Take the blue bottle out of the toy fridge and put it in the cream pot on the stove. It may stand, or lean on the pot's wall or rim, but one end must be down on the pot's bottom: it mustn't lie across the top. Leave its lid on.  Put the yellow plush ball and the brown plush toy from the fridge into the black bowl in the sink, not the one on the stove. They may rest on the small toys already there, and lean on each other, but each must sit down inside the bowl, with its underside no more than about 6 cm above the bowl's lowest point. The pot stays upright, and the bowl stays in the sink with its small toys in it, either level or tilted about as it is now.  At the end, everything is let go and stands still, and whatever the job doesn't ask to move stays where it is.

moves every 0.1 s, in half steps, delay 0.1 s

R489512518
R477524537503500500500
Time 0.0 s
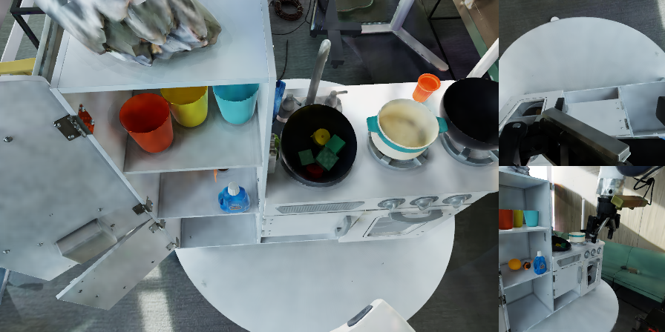C563 R527641247511598515401509512088e547578120

R463536558510500499500
R452546573517500498500
R457544566517500498500
R460546566524500497500
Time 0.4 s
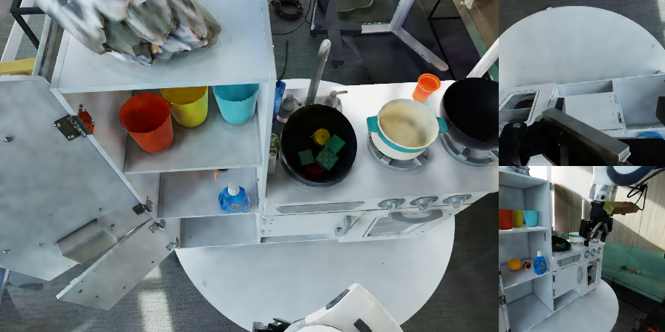C563 R522645254510598519401508510088e546576124

R462546569530502495500
R470540562530502495500
R468542563533502495500
R467542568536500495500
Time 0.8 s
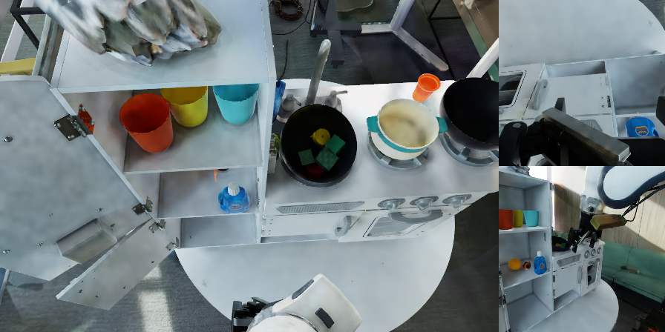C563 R515652263510594532401507509088e544575129

R470538562531500496500
R467542565531498496500
R464542570531498499500
R467536565530498500500
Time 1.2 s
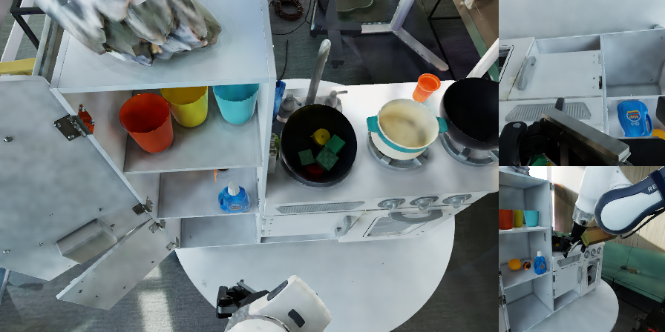C563 R509658272511588547401508509088e540574133

R462540569528494501494
R461540573530492503494
R464534565525492504500
R464536565522492504500
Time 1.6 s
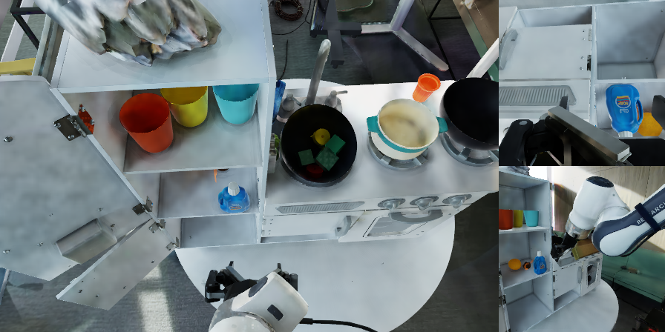C563 R503664282509580560400507506081e533573141

R463532566522490507500
R461530570521488508500
R461524570518486508500
R470514556514490506500
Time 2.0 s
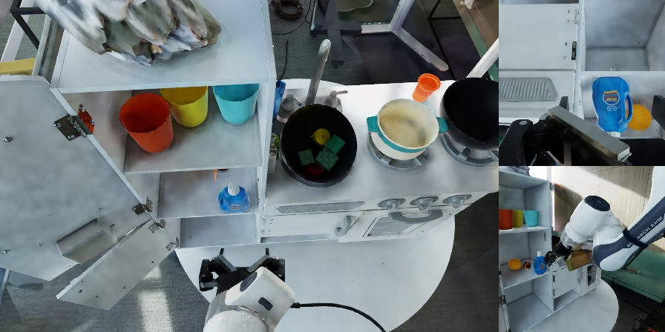C563 R499670290503573568400504500082e525574151

R475508552511492506500
R476504548510494505500
R476502545510494505500
R479500543508494503500
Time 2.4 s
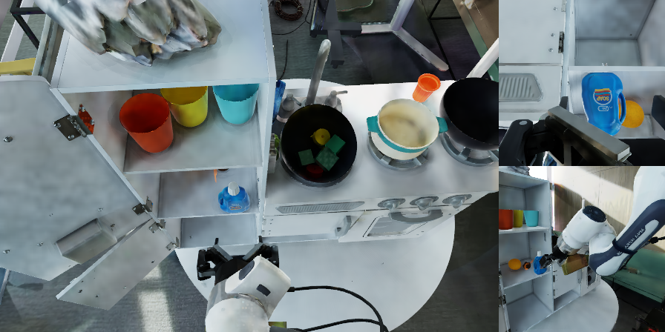C563 R496673295498570571400502496082e519575158

R484498539508496503500
R488498535507498502500
R490496533506500500500
R491496532
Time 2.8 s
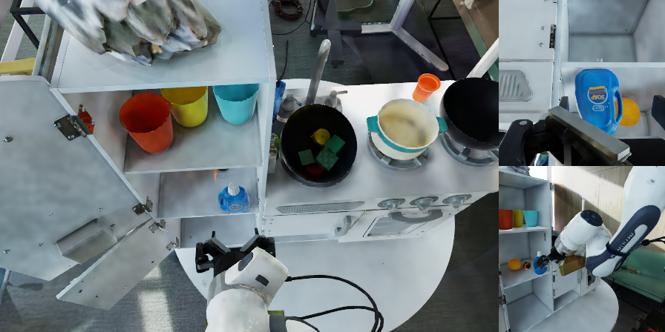C563 R494674300495569572400500493082e517577163

R491494532
R491494529506500500500
R494494524
R496492520
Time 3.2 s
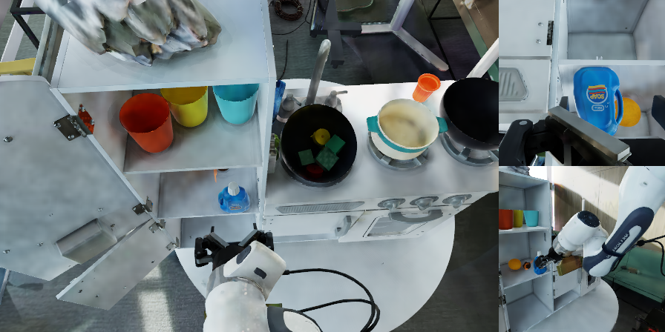C563 R493675302494569572400500492082e516578166

R498492515
R496492514
R495492512
R495492512
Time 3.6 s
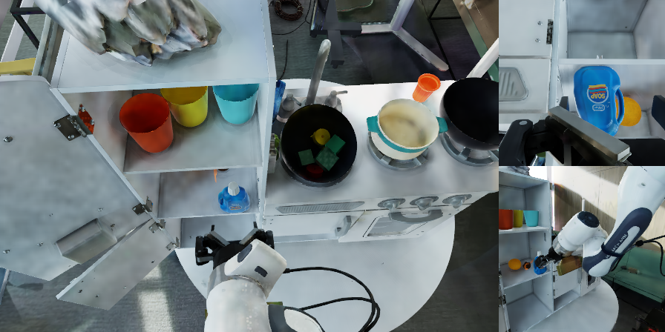C563 R493675303494568573400500492082e515578167

R497492511
R500494508
R500496506
hold
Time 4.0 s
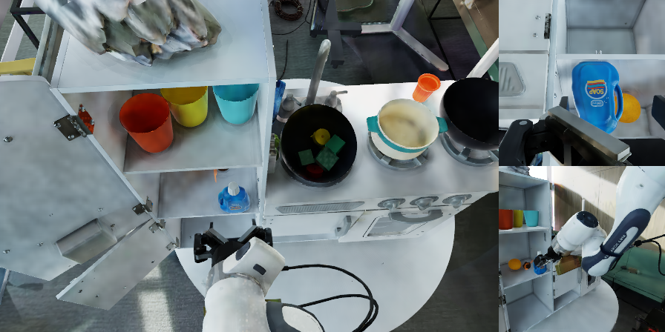C563 R493674304494567574400500492082e514578167

hold
hold
hold
hold
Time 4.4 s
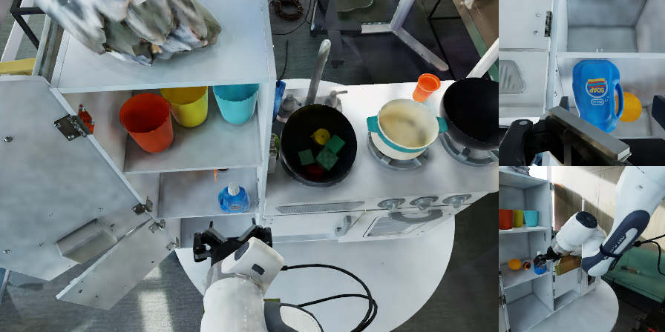C563 R493674305495567574400501493082e513579167

hold
R499502517
R498502537
R497504548
R496504552
R493504546
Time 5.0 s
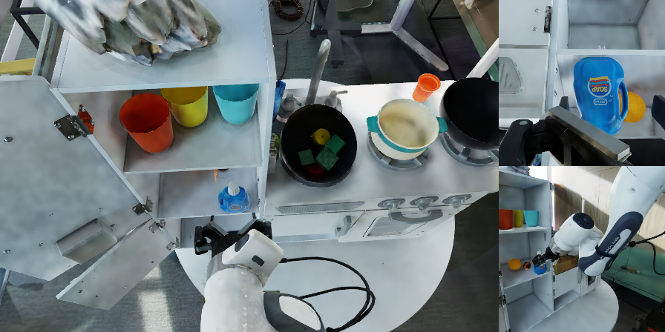C563 R493675308495567574400501493082e513580170

R492502539
R492502536
R493502534
R493500525
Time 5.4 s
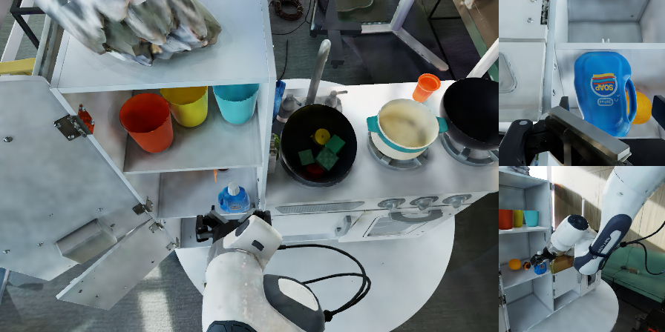C563 R493677314495567574400500494082e512581177

R493498522
R493498522
R493498522
R495496521
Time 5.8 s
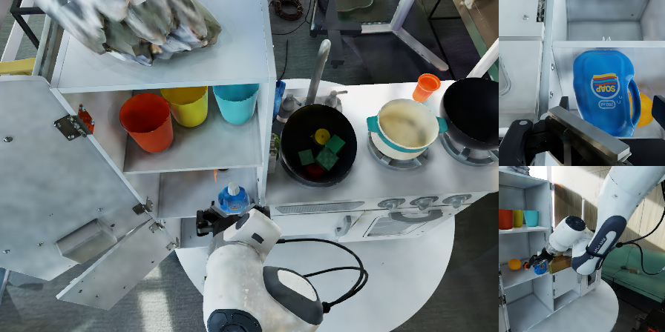C563 R492678317495568574400499494082e513582180

R495496521
R493496522
R495494518
R495492515
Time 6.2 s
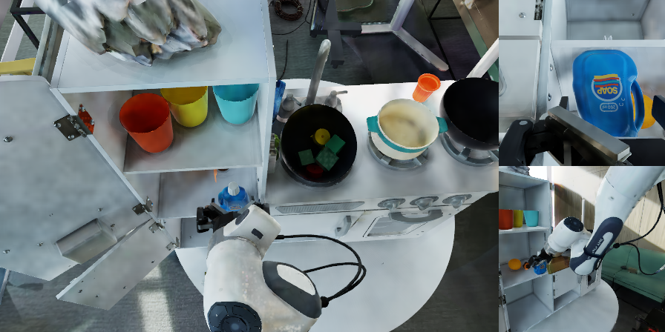C563 R492680319495568573400499494082e513583182

R497490511
R494488508
R494488508
R494488508
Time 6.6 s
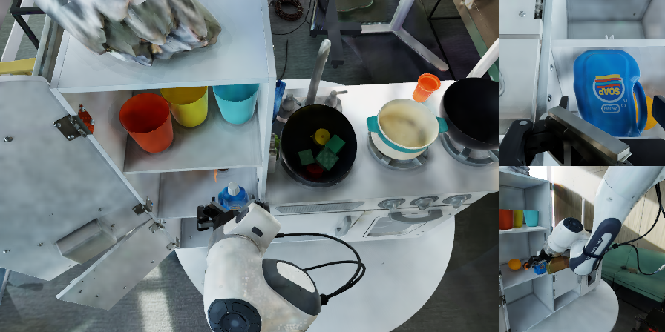C563 R492680320495568573400499494082e512584183

R495490507
R498494504
hold
hold
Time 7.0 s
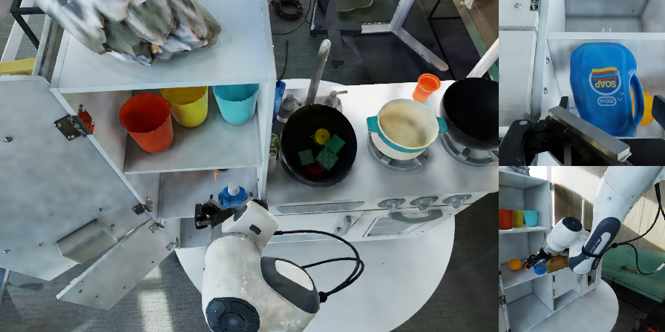C563 R491679321494567574400500493082e512584183

hold
hold
hold
hold
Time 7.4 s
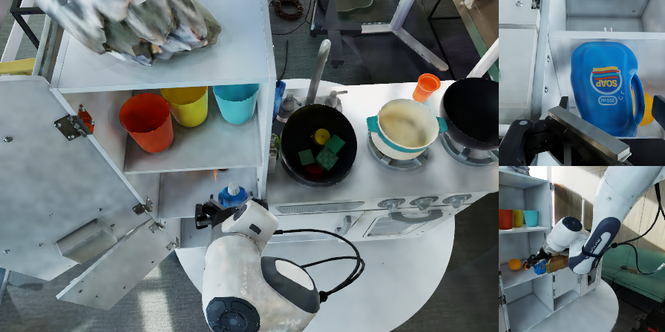C563 R491679321494567574400500492082e512584183

R501500499500500500460
R501500499500500500460
R501500499500500500460
R501500499500500500460
